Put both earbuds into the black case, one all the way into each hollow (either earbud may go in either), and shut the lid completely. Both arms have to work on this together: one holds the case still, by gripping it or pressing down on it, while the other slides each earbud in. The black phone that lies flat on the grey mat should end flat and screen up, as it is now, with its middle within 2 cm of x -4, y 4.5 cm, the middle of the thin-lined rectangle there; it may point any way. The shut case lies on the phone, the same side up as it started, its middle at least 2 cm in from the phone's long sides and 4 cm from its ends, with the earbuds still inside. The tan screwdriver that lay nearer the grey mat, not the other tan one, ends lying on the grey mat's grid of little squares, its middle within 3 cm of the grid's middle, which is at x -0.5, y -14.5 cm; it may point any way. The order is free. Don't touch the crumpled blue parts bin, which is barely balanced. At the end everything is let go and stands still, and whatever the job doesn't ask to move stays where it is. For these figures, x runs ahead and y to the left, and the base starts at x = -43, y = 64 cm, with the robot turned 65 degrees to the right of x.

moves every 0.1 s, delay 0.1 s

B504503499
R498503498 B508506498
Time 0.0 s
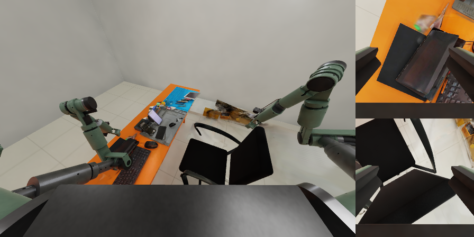C547 R612620350500595533577479560077e653603312 L385651349499597524600501500077e412633298 E500547

R498503498 B512508497
R499502498 B515510497
R499502498 B516511496
R499502498 B517512496
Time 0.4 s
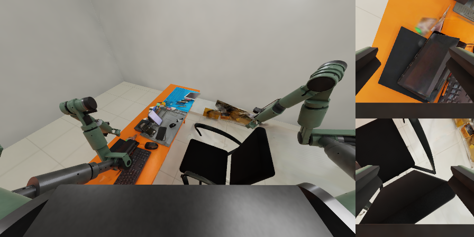C547 R613615350501594533577479560076e654598311 L386646349499597524600501500077e413629297 E500547

B517512496
B517512496
B516512496
B516512496
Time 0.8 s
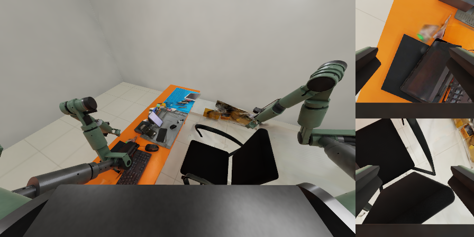C546 R612618352501594533577479560076e653601313 L385649352499597524600501499077e412632300 E500547

B516512496
B516512496
B517512496
B517512496
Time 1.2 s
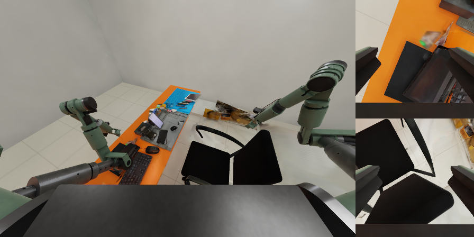C547 R611620351501594533577479560076e652604313 L384651350499597524600501500077e411634298 E500547

B517512496
B516512496
B516511496
B516511496
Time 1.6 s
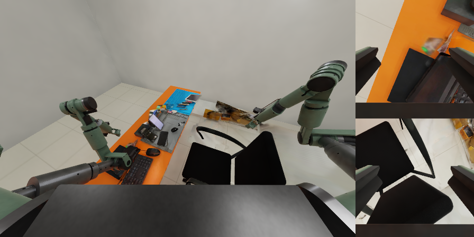C547 R613620354500594533577479561076e654603316 L386651352499597524600501500077e413633301 E500547

B516511496
B516512496
B516512496
B517512496
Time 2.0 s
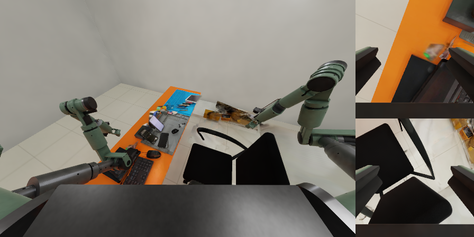C547 R613619353500594533577479561076e655602315 L386650351499597524600501501077e414632299 E500547

B517512496
B517512496
B516512496
B516512496
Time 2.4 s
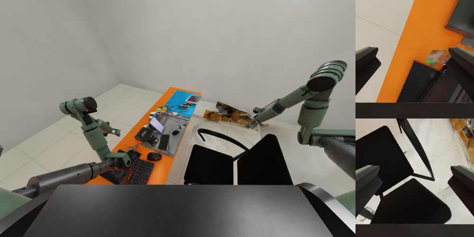C547 R610620349500594533577479561076e651604311 L383652347499597524600501500077e410634295 E500547

B516512496
B516512496
B516512496
B517512496
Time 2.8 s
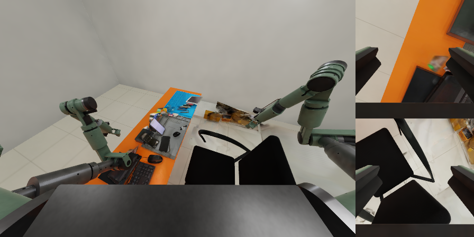C547 R614620354500594533576479561076e655603317 L387651350499597524600501501077e414633299 E500547

B517512496
B517511496
B516511496
B516511496
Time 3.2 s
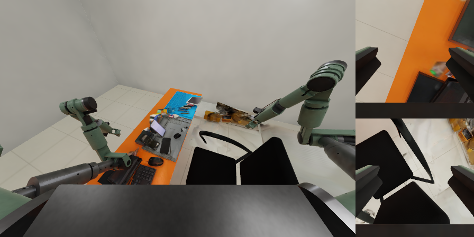C547 R613619353500594533577479561076e654603315 L386651350499597524600501501077e413633299 E500547

B516512496
B516512496
B516512496
B516512496
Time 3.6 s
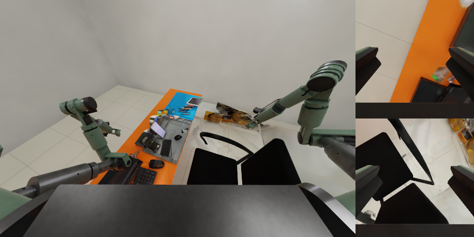C547 R614619350501594533577479560076e655603311 L387651348499597524600501500077e414633297 E500547

B516512496
B517512496
B517512496
B513509497
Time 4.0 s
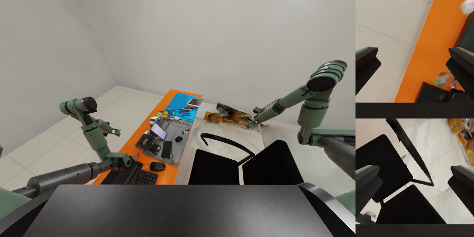C547 R615619351500594533576479561076e656602313 L388650348499597524600501501077e415633297 E500547

B508506498
B504504499
hold
hold
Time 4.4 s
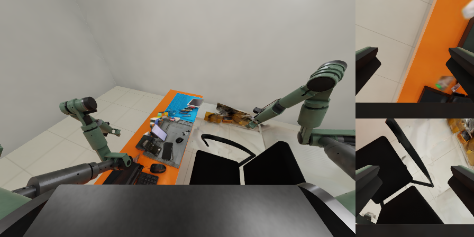C547 R610622354501594533577479560076e651606316 L383654353499597524600501500077e410636302 E500547

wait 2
R486506507501496503494 L517497503500508500494
R472512513501493506494 L533493506501517499494
R462518516501491508494 L548489509502525499495
R457520519502489509488e499513489 L556487510502529499500
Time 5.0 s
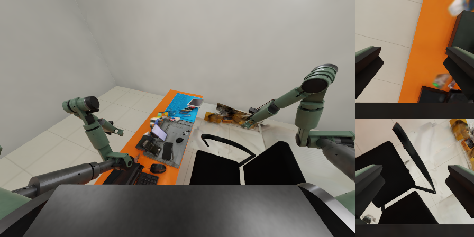C547 R602626358493594533573482566071e649609314 L392651355504597525599501483071e413635303 E500547

R456520519502489509488e498513489 L560486510501530498500e511492509
R457520519501489509488 L560485510501529498500e508491511
R455520519501489510488 L559486510502530499500
R455520519502489510488 L559488510502531499500
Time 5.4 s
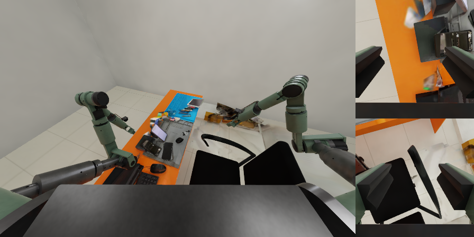C547 R584633367474591533563489577054e646615311 L417646359517596523582499442070e418631306 E500547

R456521519502489509488 L559493508501532500500
R456520519501489509488 L559496507501534501500e500492511
R455519519501489510491 L557502506501534501500e492494511
R455520519501489510494 L552507504501534502500
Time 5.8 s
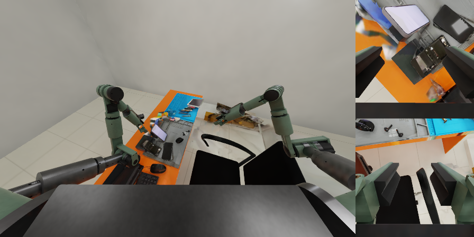C547 R565642376457585530550494587035e639621308 L442643362526596513544501410070e422627310 E500547

R455520519501489510500 L550511502500534503500
R455519519502490510500 L549514502500534504500e493489516
R455519519502490510500 L548516502500534504500e490487519
R455519519501489509500 L545517501500534504500
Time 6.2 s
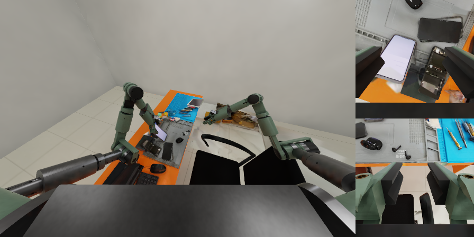C547 R547651384441577524535498594031e630626308 L464648362525597500493502400070e421623316 E500547

R456520518501489509500 L546516501501533503500
R456521517501489510500 L546516502501533503500e508473522
R462528511501492508500 L547523501500531504500e510470522
R469532506501494506500 L545529503501529504500
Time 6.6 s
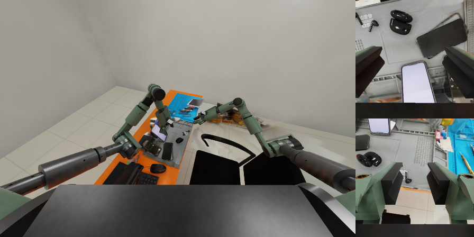C547 R529660392428568515519498598031e618627312 L484656363517598490445501417070e424614323 E500547

R481534499500497503500 L534535502501519502500
R491533495 L523538500500509501500
R496528494 L513536499499504501500e502497501
R498524494 L509531500e497498503
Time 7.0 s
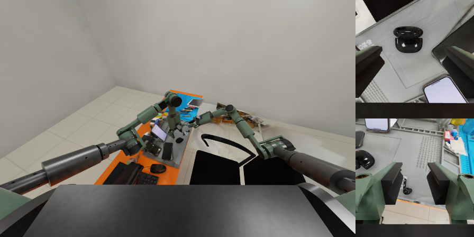C547 R522673392424564512515498599031e612630310 L497671363512598486426500433070e431607325 E500547

R498518495 L504522501
R498513496 L504516500
R499506498 L502508499
R500502500 L501502499e496499503
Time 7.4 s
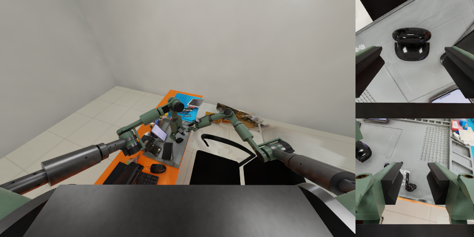C547 R521679391425564512515499599031e611632308 L499680363512598486426499433070e431607326 E500547

Le495499503
hold
hold
hold
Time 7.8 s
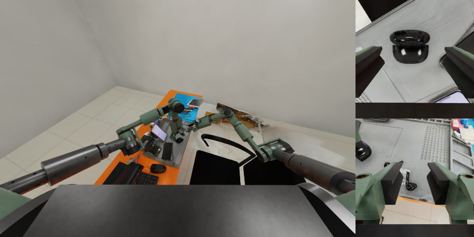C547 R521680391425565512515499599031e611632308 L499680362511598486426499433070e431607326 E500547

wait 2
R501508496 L502511502500498500500
R501516493 L503522504501496500500
R500519495 L502524503
R500517499 L501523500e498500501
R500512500 L500517499e496497504
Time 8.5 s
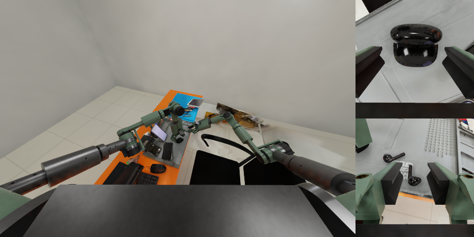C547 R521686389425565512515498599031e610633306 L500688364512598488428500431070e431607325 E500547

R500509500 L499512500
R500505500 L499506501
hold
hold
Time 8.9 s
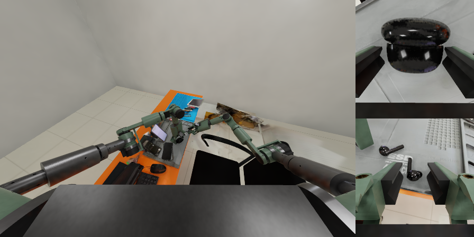C547 R521689389425565512515499599031e610633306 L500692364512599488428500430070e431607325 E500547

hold
R500500500500500501494 L501500500500500500494
R500500500500500501494 L500500500500500500494
R500500500500500500488 L500500500500500500494
R500500500500500500488 L500500500499500500488
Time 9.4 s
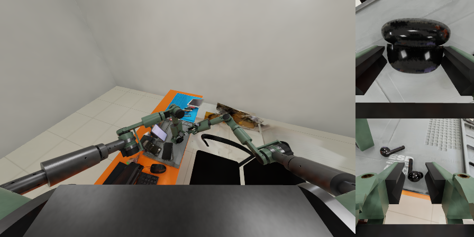C547 R521689389424564512515499599024e610633305 L500692364512599488428500430065e431607325 E500547

R500500500500500500488 L500500500500500500488
R500500500500500500490 L500500500500500500488
R500500500500500500494 L500501499500500500488
R500500500500500500494 L500500500500500500494
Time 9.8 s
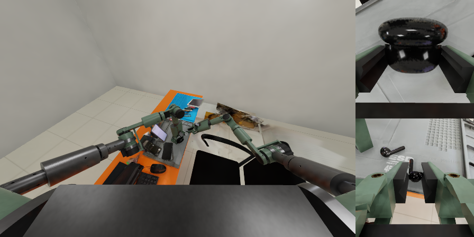C547 R521689389424564512515499599016e610633305 L500692364512598487428500430060e431607325 E500547

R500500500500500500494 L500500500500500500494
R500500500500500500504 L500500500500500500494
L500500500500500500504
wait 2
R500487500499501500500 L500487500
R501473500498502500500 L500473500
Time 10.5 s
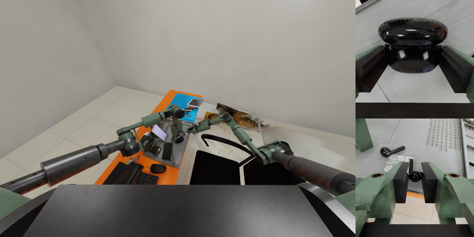C547 R521688389424564512515499599016e610633305 L500691364512598487428499430060e430607326 E500547

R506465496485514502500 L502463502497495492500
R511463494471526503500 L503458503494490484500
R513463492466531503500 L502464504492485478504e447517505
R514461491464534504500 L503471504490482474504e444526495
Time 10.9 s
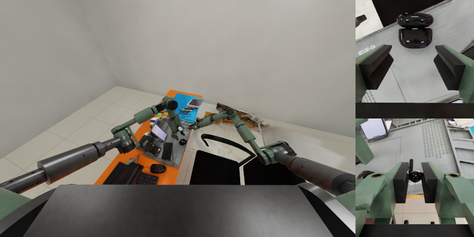C547 R523673387425565513541530586016e612633305 L502675364529594484436506423052e421609328 E500547

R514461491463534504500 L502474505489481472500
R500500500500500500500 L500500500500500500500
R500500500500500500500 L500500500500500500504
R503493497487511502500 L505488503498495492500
